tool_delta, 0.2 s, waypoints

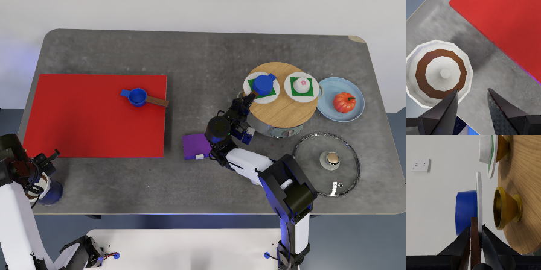R 177 785 453, 68 0 73, 0 100 0, 11. L -432 810 213, -23 94 25, 73 0 68, 29. Camera 993, 3 92 38, 100 -3 0

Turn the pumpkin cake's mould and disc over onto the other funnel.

R499498501500499500489 L500500500500500500499
